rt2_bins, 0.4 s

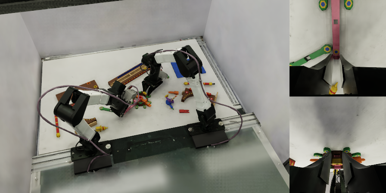R 311 -57 20, -12 17 -98, -82 -57 0, 25. L 186 121 26, 28 -36 -89, -82 -57 -3, 14. Camera -595 162 1148, 61 -14 -78, -22 -98 0

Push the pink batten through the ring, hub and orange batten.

0 128 129 128 128 128 128 181 132 122 128 128 128 128 223
